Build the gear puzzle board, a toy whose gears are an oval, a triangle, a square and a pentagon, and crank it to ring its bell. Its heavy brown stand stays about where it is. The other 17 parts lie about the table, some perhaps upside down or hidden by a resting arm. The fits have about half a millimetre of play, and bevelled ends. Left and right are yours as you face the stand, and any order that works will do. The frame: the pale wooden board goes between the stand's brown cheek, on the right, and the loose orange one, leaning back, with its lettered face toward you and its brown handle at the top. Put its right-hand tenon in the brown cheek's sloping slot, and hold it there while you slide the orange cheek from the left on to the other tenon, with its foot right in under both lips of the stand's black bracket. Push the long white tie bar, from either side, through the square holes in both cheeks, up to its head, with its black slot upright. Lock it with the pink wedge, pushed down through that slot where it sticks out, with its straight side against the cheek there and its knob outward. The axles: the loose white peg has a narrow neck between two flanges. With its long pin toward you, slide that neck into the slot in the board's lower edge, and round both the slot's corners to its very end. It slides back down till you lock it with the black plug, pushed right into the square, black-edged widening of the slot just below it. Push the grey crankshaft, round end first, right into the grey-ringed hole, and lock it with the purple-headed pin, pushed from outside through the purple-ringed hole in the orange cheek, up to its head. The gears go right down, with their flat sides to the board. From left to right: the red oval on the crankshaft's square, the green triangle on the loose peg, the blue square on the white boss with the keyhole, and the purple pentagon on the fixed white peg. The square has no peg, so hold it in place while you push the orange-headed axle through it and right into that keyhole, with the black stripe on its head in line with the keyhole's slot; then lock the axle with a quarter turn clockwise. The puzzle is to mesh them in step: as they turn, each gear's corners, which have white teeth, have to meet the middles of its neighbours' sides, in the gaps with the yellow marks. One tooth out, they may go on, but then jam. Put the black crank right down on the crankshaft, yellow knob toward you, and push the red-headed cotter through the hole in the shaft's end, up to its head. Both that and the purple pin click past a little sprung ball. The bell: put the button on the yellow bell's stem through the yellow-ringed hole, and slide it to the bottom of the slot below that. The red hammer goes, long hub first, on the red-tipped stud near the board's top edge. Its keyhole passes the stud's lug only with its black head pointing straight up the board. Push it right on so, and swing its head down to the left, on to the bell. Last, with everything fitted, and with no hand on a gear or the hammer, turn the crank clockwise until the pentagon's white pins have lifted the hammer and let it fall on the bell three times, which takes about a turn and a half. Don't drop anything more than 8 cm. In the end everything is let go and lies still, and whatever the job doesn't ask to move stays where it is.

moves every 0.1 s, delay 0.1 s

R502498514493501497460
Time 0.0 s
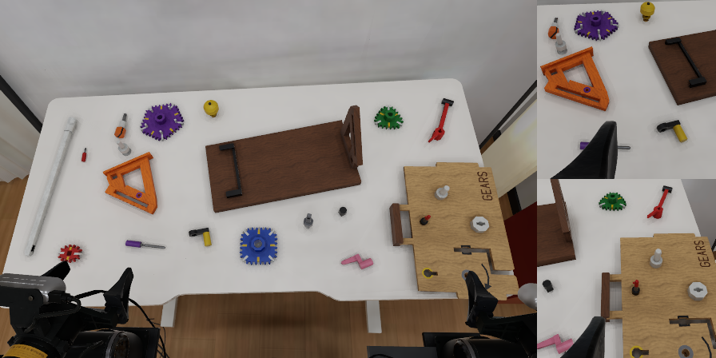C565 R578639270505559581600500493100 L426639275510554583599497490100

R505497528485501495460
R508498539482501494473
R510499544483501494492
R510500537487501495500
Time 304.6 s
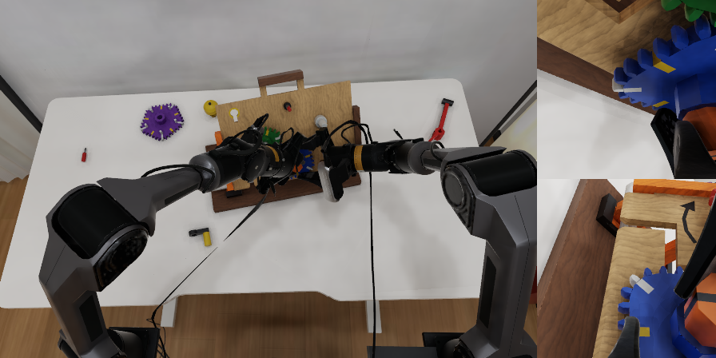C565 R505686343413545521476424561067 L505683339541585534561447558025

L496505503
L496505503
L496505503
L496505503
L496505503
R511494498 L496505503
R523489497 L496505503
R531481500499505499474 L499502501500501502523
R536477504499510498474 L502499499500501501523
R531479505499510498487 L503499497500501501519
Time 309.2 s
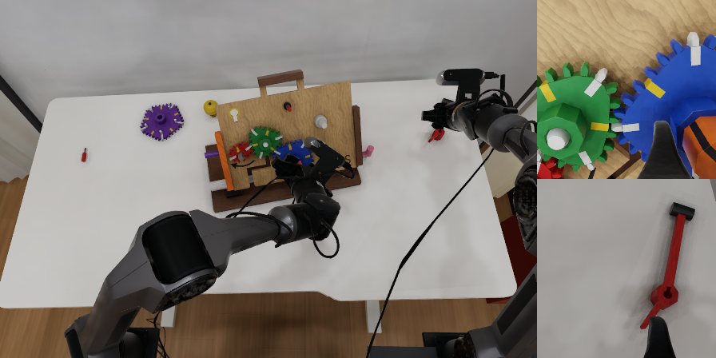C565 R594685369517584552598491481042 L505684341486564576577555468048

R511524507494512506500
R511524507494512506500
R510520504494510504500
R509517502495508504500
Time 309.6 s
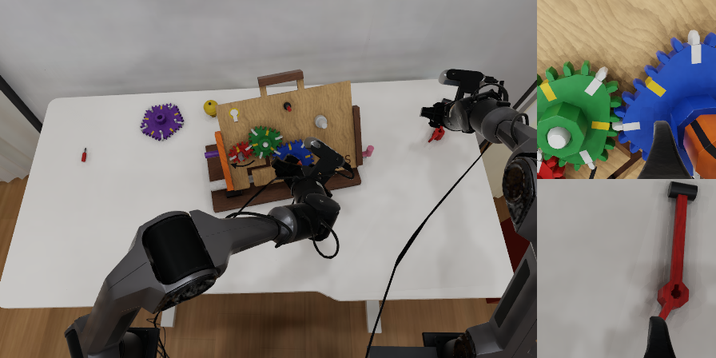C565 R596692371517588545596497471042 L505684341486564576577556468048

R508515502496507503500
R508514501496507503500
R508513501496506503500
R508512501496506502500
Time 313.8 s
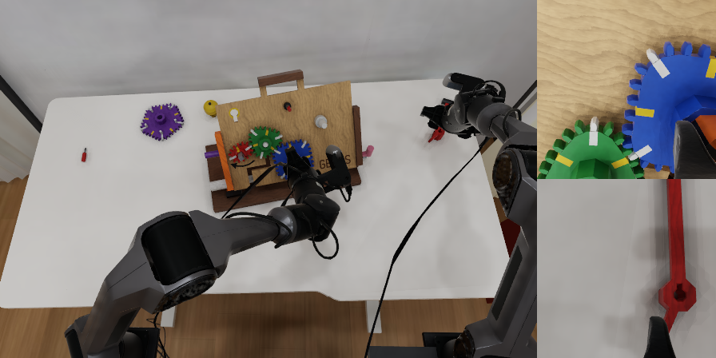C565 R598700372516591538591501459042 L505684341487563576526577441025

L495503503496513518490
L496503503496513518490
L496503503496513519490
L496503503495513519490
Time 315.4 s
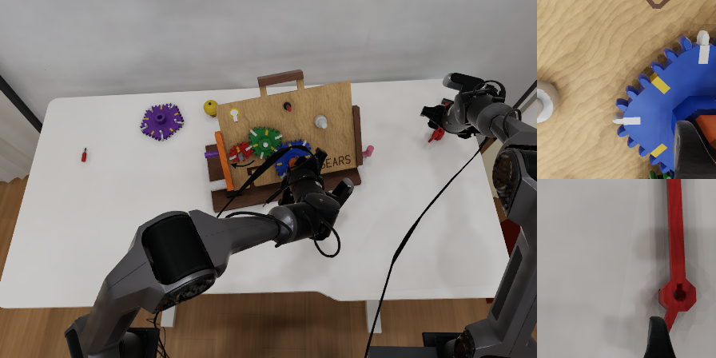C565 R598700372516591538591501459042 L505684340487564576439555443025

L496502503499503507490
L496502503499500504490
L496502503
L496502503
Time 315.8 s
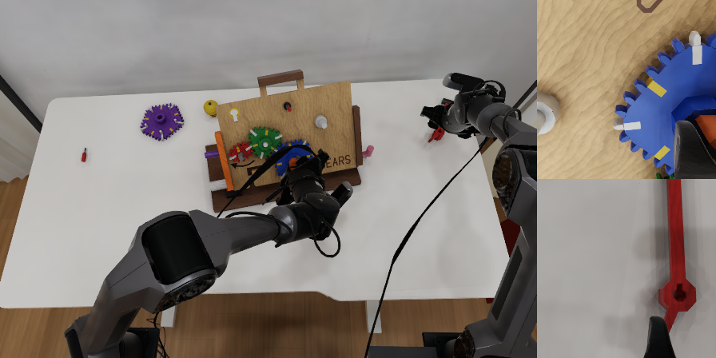C565 R598700372516591538591501459042 L505684340487564576435552445025

L496502503
L496502503
L496502503
L497502502
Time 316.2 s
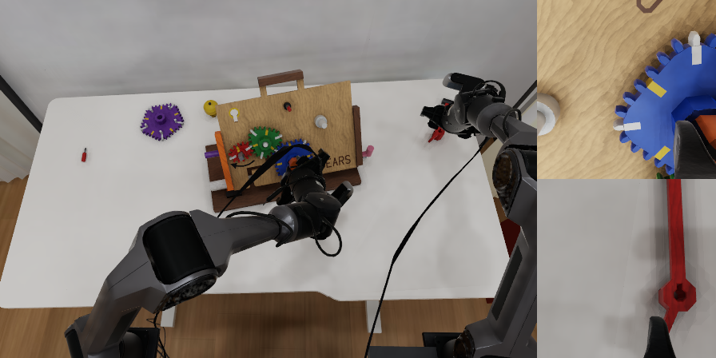C565 R598700372516591538591501459042 L505684340486564575435551444025

L497502502
L498502501
L498502501
L498502501
L500500500500501500490
L502498499
L502498499501501499519
L502497499501501499519
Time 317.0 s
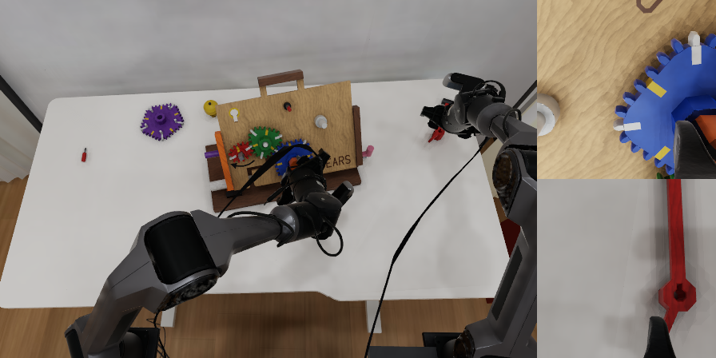C565 R598700372516591538591501459042 L505684340486564575435551444027

L503498499500501499515
L504499498
L507499496
L507499496500501497500
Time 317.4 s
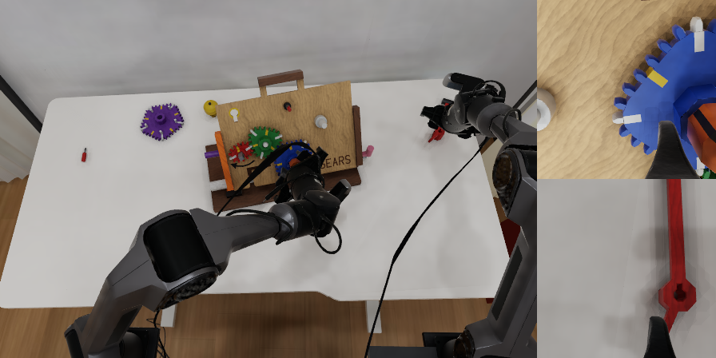C565 R598700372516591538591501459042 L503684342484563576434550444043

L507499496500501497500
L506499496
L506499497
L505499498
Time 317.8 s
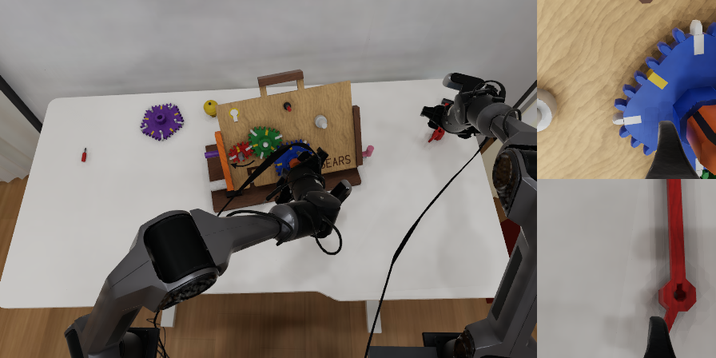C565 R598700372516591537591501459042 L504684341485564576434551444043

L503499499
L502498500
hold
hold
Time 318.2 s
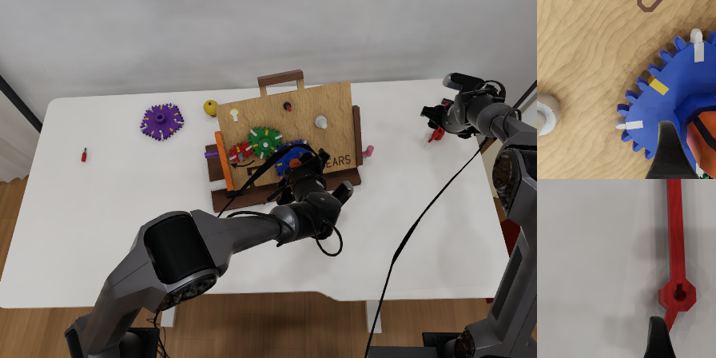C565 R598700372516591537591501459042 L505684341486564576435552445043

hold
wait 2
L500492491
L501484482
L484476482498493496500
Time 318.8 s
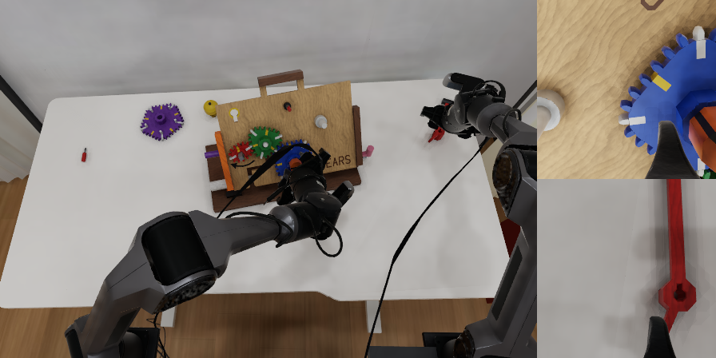C565 R598700372516591537591501459042 L506681339488564576435553446043

L466472486496486493500
L453476495496481492500
L449482501496480491500
L456490503497483493500
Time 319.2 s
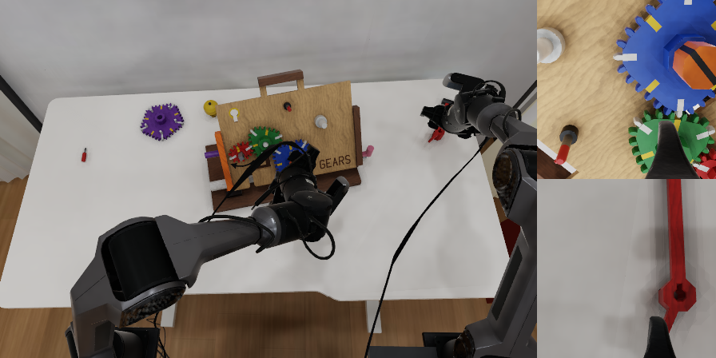C565 R598700372516591537591501459042 L496672335484568572448556436043

L457492502496484493500
L457492500496483492500
L463493500497485493500
L461495500497484492500
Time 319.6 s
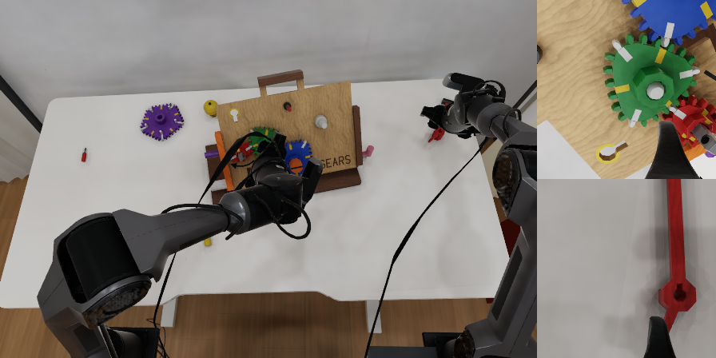C565 R598700372516591537591501459042 L484668337479572566465558426043

L458496499497482491500
L468498499497486493500
L470500500497485492500
L469502500497483491500
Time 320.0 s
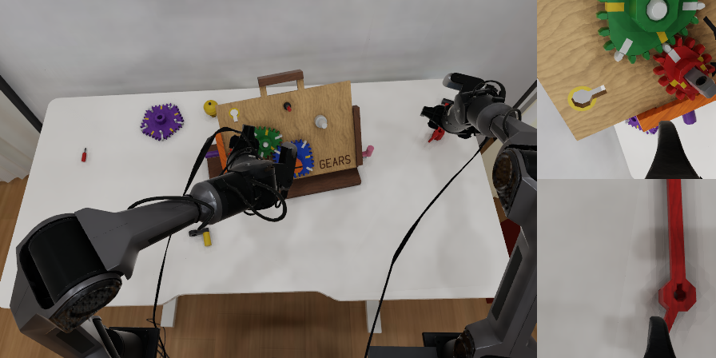C565 R598700372516591537591501459042 L474666337475575562481559421043

L466504501496480489500
L466506503496478488500
L469509506496478488500
L472512507496478488500
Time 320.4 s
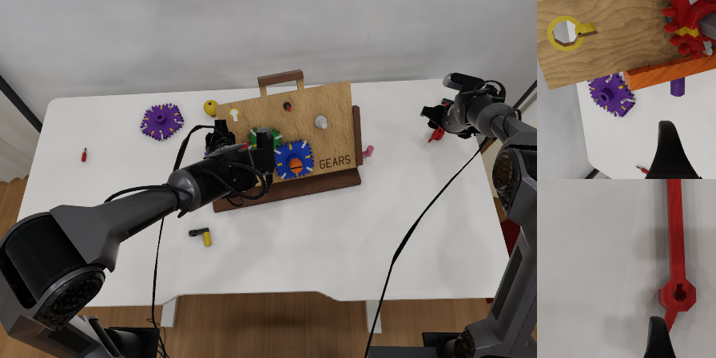C565 R598700372516591537591501459042 L462666338471580552508556417043

L475512509497478488500
L477512511498478488500
L478513511498478488500
L478515511497478488500
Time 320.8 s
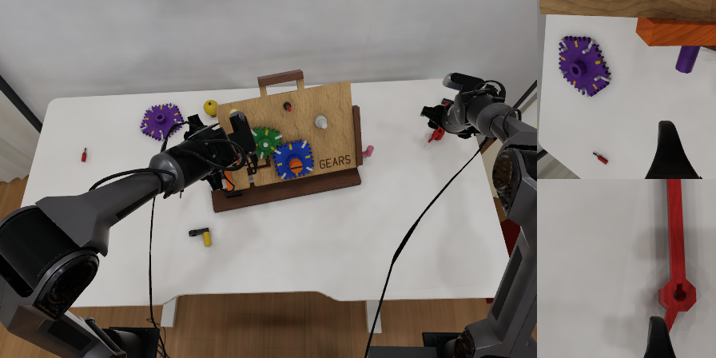C565 R598700372516591537591501459042 L455668340470585544531552421043

L478515511497478489500
L478514511498478489500
L478513511499478489500
L478513511499477488500
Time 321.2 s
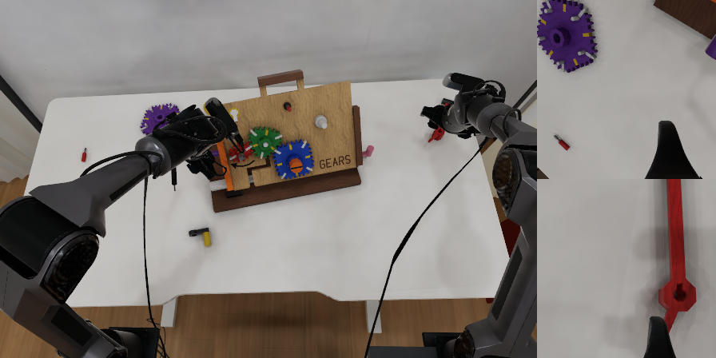C565 R598700372516591537591501459042 L446672344471589534558545432043

L478513511499477488500
L478513511499478488500
L479514515500478488500
L480514519500478488500
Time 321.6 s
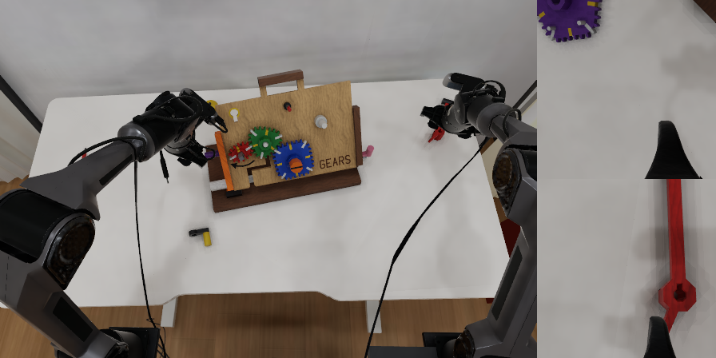C565 R598700372516591537591501459042 L439675348474593527577536448043

L481515526501478488500
L481516531502478488500
L482518535503479489500
L482519537504480489500
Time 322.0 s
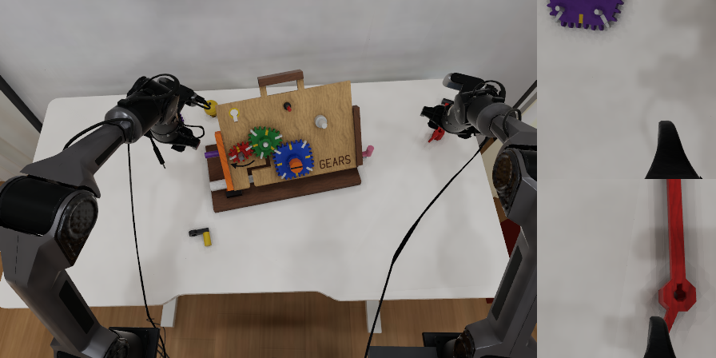C565 R598700372516591537591501459042 L434678355479595523590528467043

L486517531503485492500
L486518531503486492500
L485519533503486492500
L483520535504485492500
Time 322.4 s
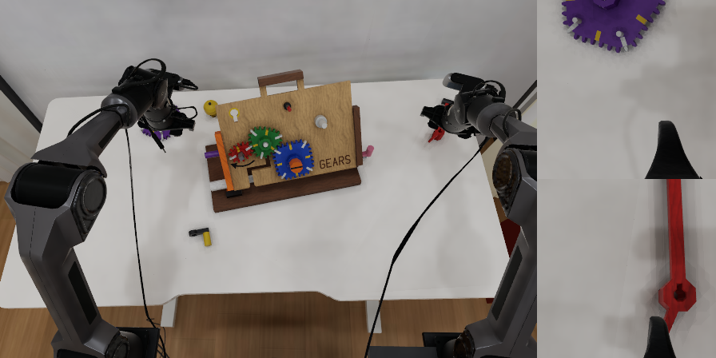C565 R598700372516591537591501459042 L429683368484596524597520485043

L480522535504485492500
L478523534505485492500
L477524534505486492500
L478523530505487492500
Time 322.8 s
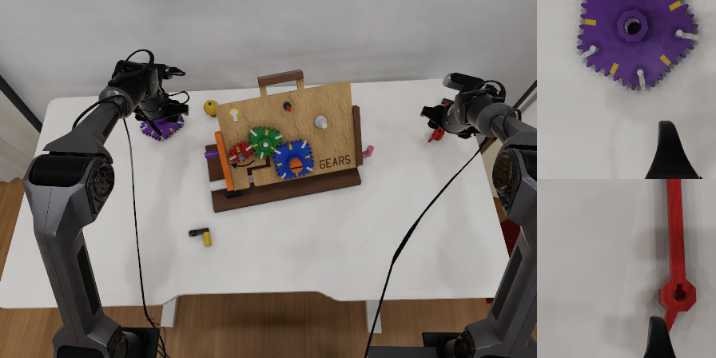C565 R598700372516591537591501459042 L422690379487596526599513502043

L480521525504488493500
L482518521503490494500
L485515517503491495500
L490511511502494496500
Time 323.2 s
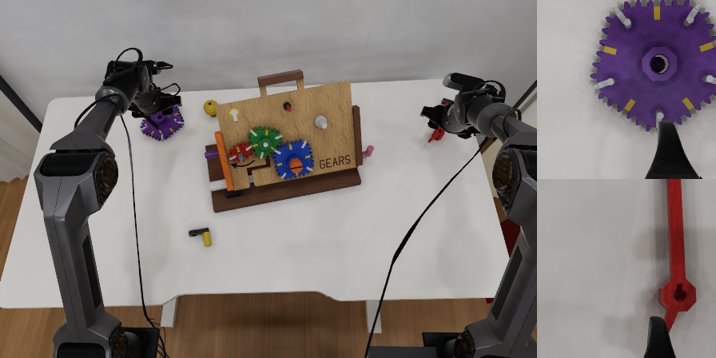C565 R598700372516591537591501459042 L417695386489595528599507512043

L491511508501495497500
L491510508501496497500
L491510507501495497500
L491510506501495497500
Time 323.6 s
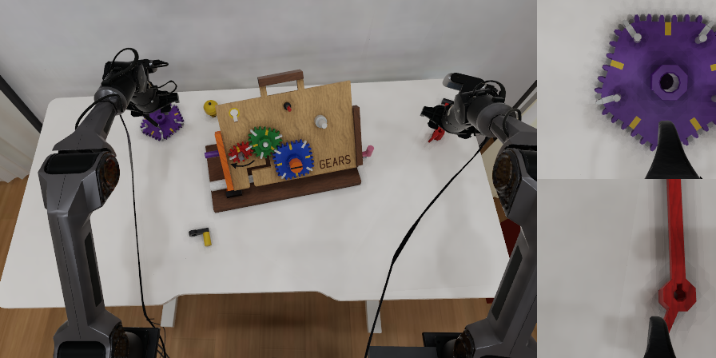C565 R598700372516591537591501459042 L415697389491595530598504517043

L491510505501495497500
L491510506501496497500
L491509506501496497500
L493507505501497498500
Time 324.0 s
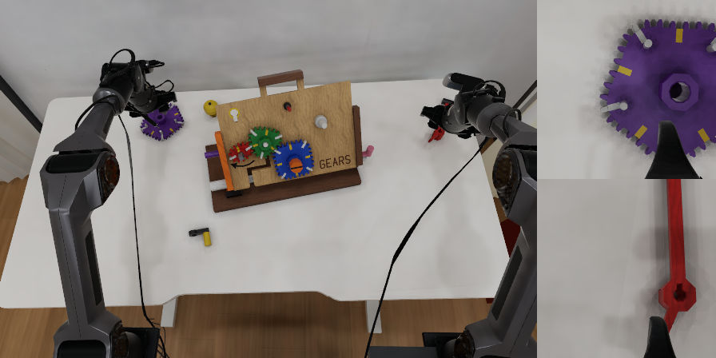C565 R598700372516591537591501459042 L413699390491595530598503520043

L495506503
L497505501
L497505501
L497505501
L497505501
L497504501
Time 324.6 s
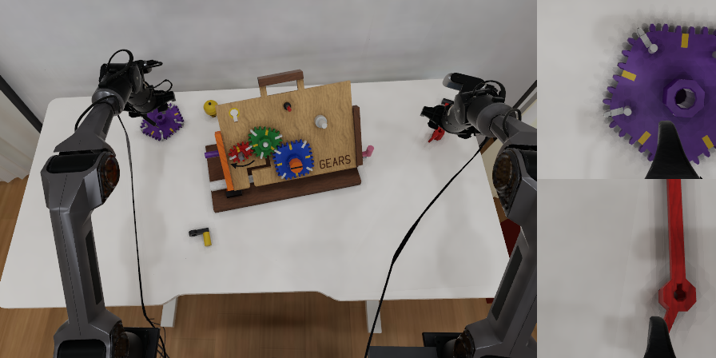C565 R598700372516591537591501459042 L412700391492595530598502522043

L498502502
hold
hold
hold
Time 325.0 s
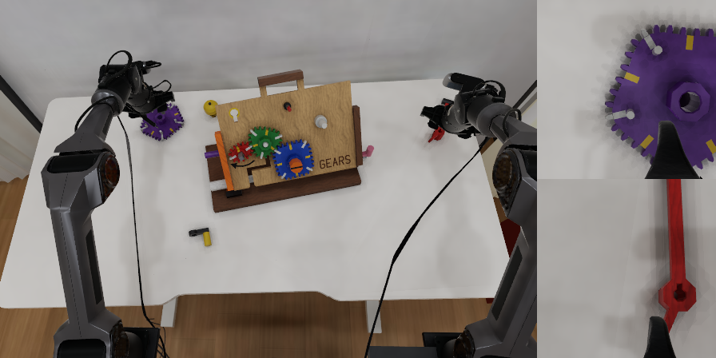C565 R598700372516591537591501459042 L412701391492595531597501523043

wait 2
L500511503
L500519505
L500521505
L500520505
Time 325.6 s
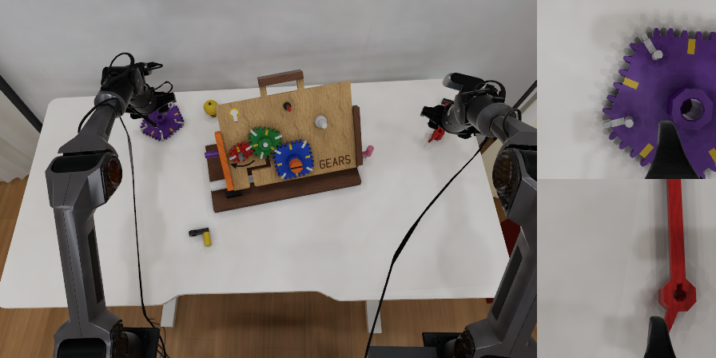C565 R598700372516591537591501459042 L412705392492595530597501523043

L499516505
L499512505
L498510504
L498508504
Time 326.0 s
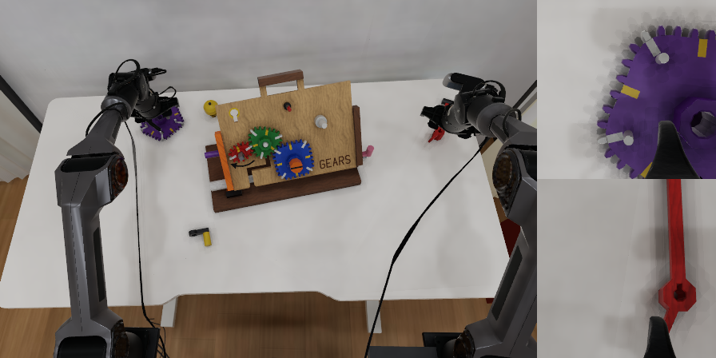C565 R598700372516591537591501459042 L412710393492595530597501523043

L499507503
L499507503
L499508503
L499507502
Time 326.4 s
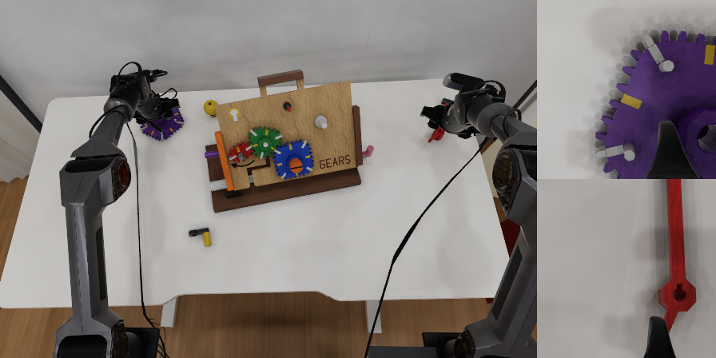C565 R598700372516591537591501459042 L412713395492595531597501523043

L499505500
L499502499
hold
hold
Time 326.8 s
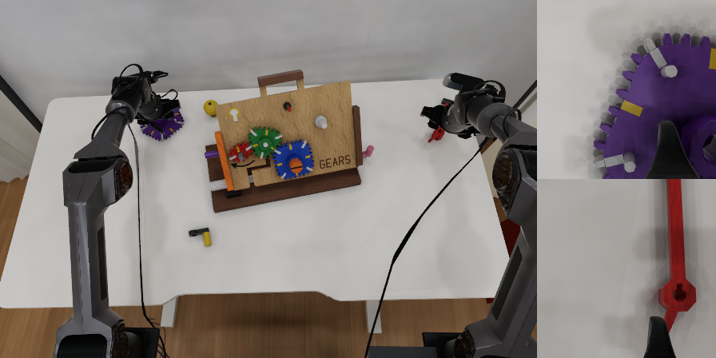C565 R598700372516591537591501459042 L412714395492595531597501523043

L500500499499500500460
L500500499499500500460
L500500498499500500472
L500501498499501500472
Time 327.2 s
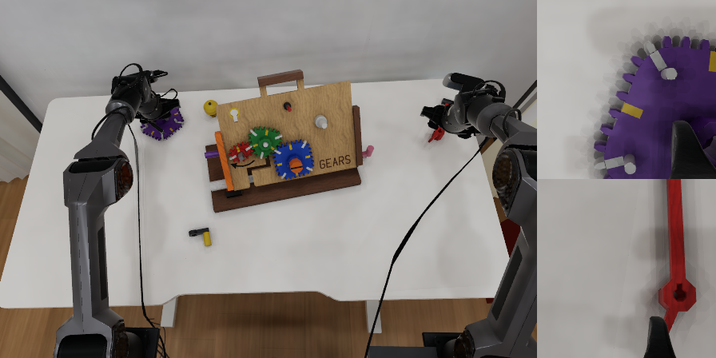C565 R598700372516591537591501459042 L411714395492595531597501523028

L500501498499500500472
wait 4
L502487498499501500490
L503474498
L512456492500504503490
L520440491502507507490
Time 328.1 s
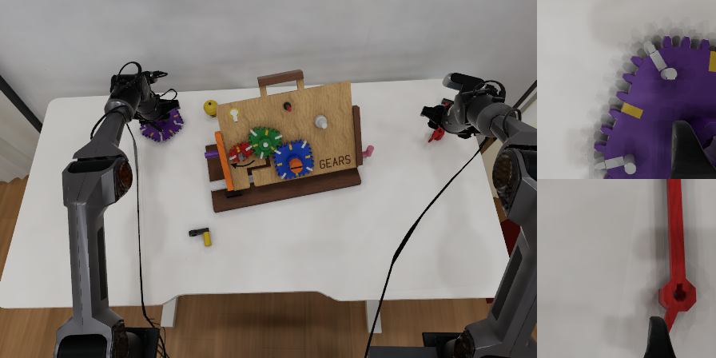C565 R598700372516591537591501459042 L412711392492596526597502523028

L529432487504511510490
L535431482504514512490
L535437474504515513490
L533441469504515514490
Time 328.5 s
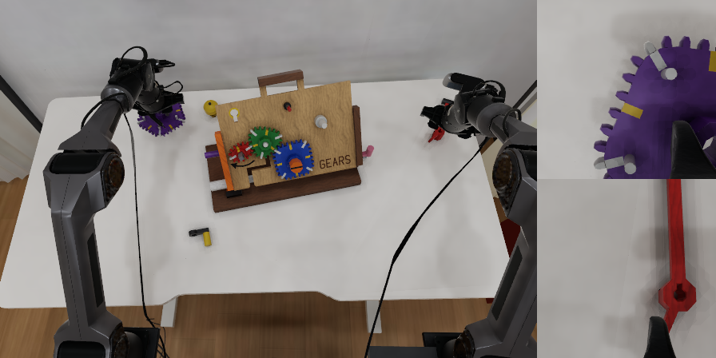C565 R598700372516591537591501459042 L420693385487595527599510512028

L530444465505515514490
L528445463506516513490
L528447462508517512490
L528448461509518511490
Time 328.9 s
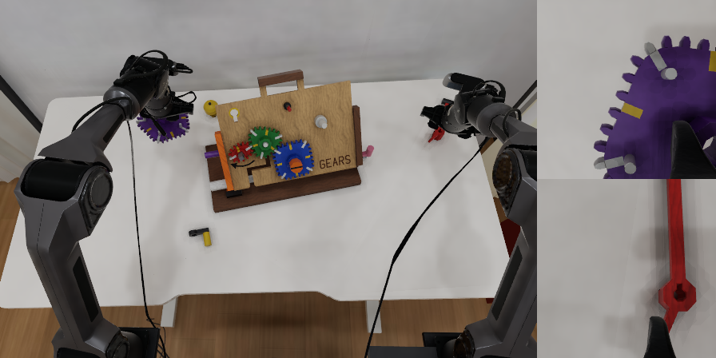C565 R598700372516591537591501459042 L430675368478592531596526493028

L531449463512519510490
L535448464513520509490
L538456474513520507490
L540465483512519505490
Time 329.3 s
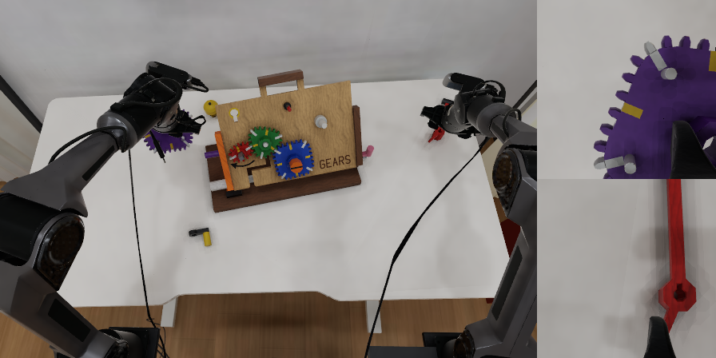C565 R598700372516591537591501459042 L439660354476587543590537476028

L539472489511517503490
L541480492510517503490
L544484494509517503490
L546487496508518503490
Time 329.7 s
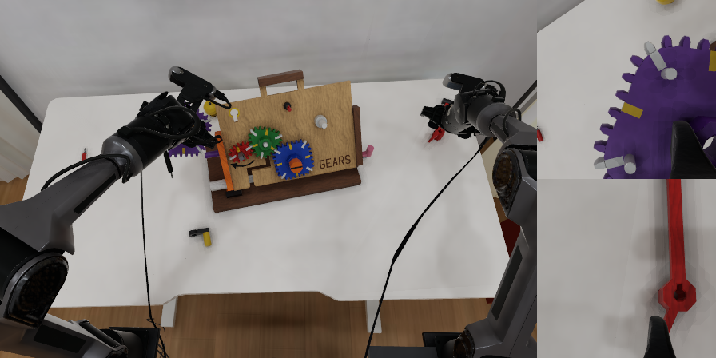C565 R598700372516591537591501459042 L450656349480583552584542465028

L548490496508517503490
L549492497508517503490
L550495497507517503490
L538497500505513502490
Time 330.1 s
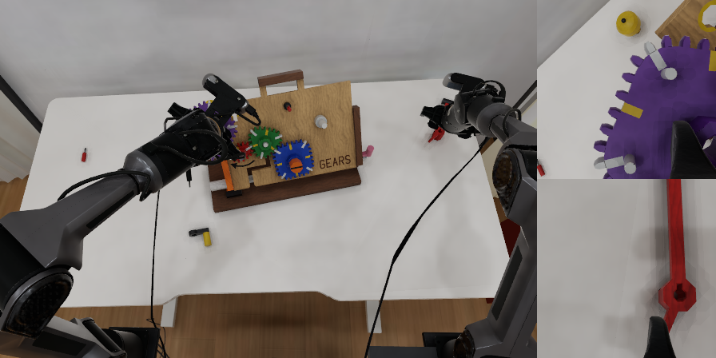C565 R598700372516591537591501459042 L465654345487579559573548452028

L539498502506513502490
L544497504507514503490
L551496505509516503490
L541495505508513502490
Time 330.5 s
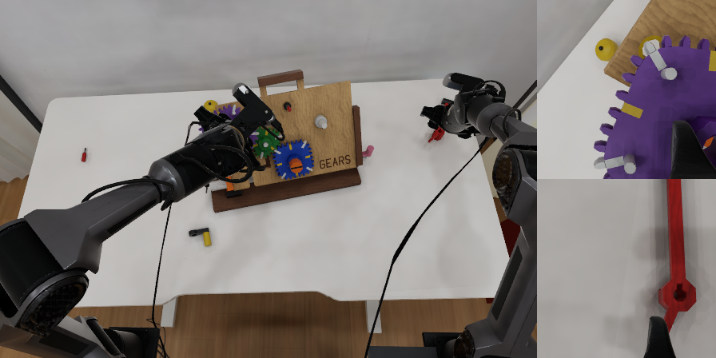C565 R598700372516591537591501459042 L476656344491577563564553444028

L541495506508513501490
L545495508509513502490
L552496508510515502490
L543495506508512501490
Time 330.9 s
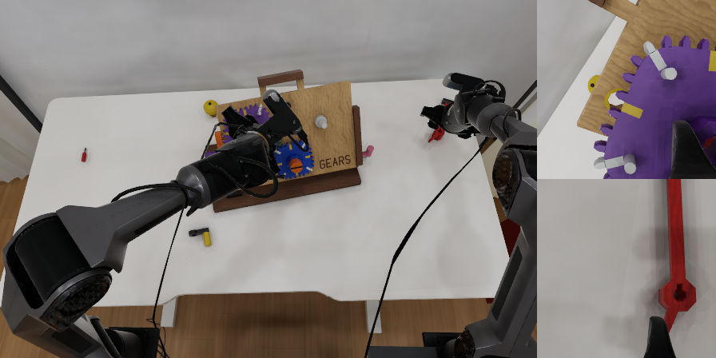C565 R598700372516591537591501459042 L488658345495573568554559440028

L543496506509512501490
L546496508510513501490
L552497508511515502490
L543496506509512501490
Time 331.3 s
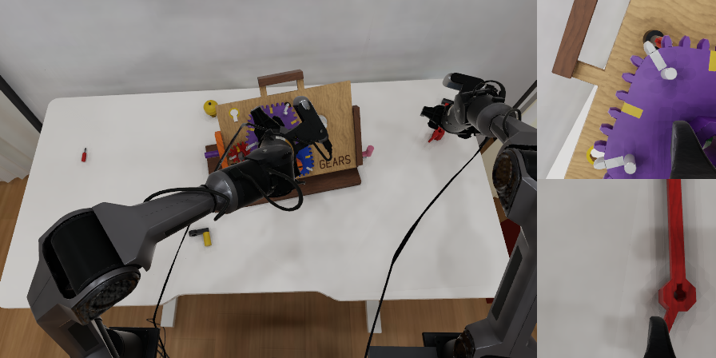C565 R598700372516591537591501459042 L499659347501568574545565439028

L543497505509512501490
L543499505509512500490
L543499505509512500490
L540499503508512500490
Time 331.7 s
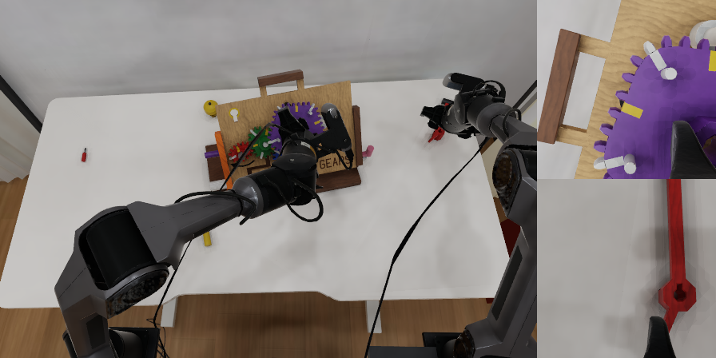C565 R598700372516591537591501459042 L510662348507563578536571440028

L532496502506509500490
L526497504505508499490
L521498506505507499490
L519499506505506499490
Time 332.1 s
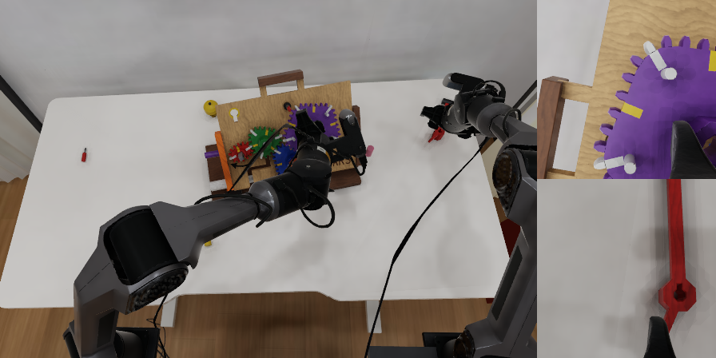C565 R598700372516591537591501459042 L516664349511560579531573440028

L517498506504505498490
L516497506504505498490
L516496506504505498490
L515496506504505498490
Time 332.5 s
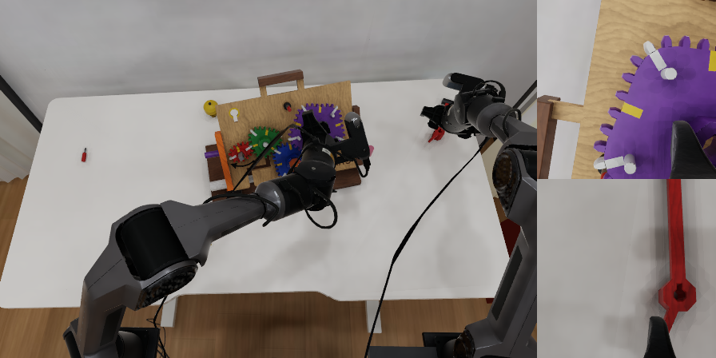C565 R598700372516591537591501459042 L519666351512559580529575440028

L513496506503504498490
L511495505503503498490
L509493504503503498490
L508492502503503498490
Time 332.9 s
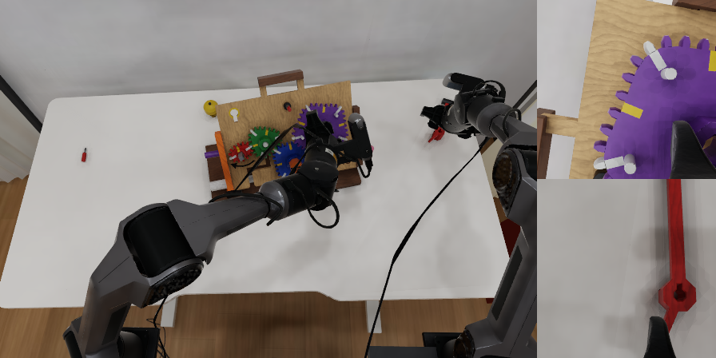C565 R598700372516591537591501459042 L520668351513558580528575441028

L508491502502503498490
L508492502502503498490
L508492502502503498490
L506493501502502498490
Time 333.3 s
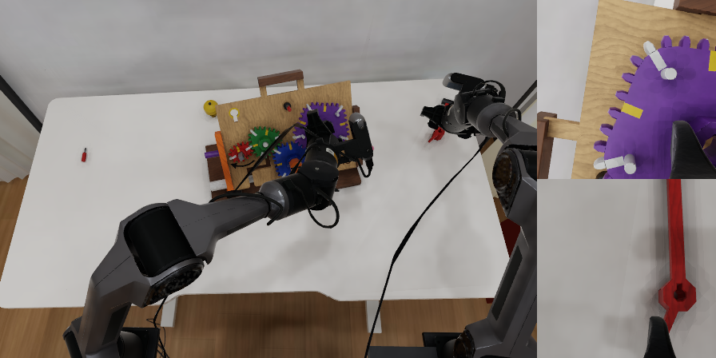C565 R598700372516591537591501459042 L521667352515558580528576441028

L504495501
L502496501
L501497500
L501498500
